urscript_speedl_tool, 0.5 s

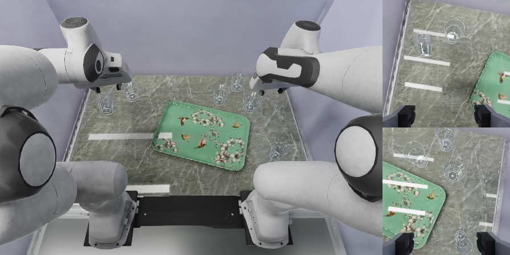R 329 639 553, -2 100 0, 99 2 16, 67. L -308 634 552, 0 100 4, 98 -1 19, 66. Camera 935, 2 86 51, 100 -2 0

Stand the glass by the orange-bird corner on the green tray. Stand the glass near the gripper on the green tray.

speedl(in_tool([0.105, 0.054, 0.083, 0.05, -0.02, -0.39]), a=5) # right
rq_move(74) # right
speedl(in_tool([0.121, 0.010, 0.086, -0.06, 0.01, -0.42]), a=5) # left
rq_move(72) # left
